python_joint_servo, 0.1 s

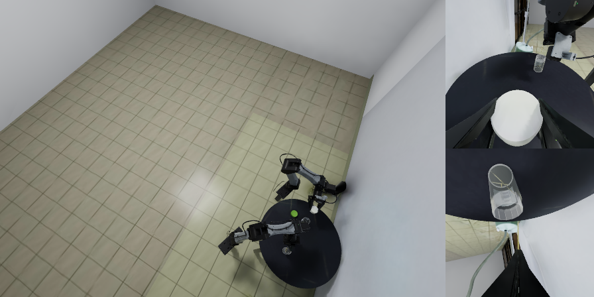R joints 58 113 95 -74 42 -66, 293 -59 538, 55 -38 -74, 75 62 24, 0. L joints 27 61 36 -48 73 72, 228 246 576, 51 -81 -29, -84 -54 2, 48. Camera 40 -434 2056, -36 30 -88, 65 76 0
right.servo_j([1.004, 1.979, 1.657, -1.283, 0.733, -1.152])
right.gripper.move(0.000)
left.servo_j([0.471, 1.060, 0.622, -0.840, 1.269, 1.249])
left.gripper.move(0.048)

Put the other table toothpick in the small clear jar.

right.servo_j([1.005, 1.994, 1.564, -1.194, 0.732, -1.143])
left.gripper.move(0.037)
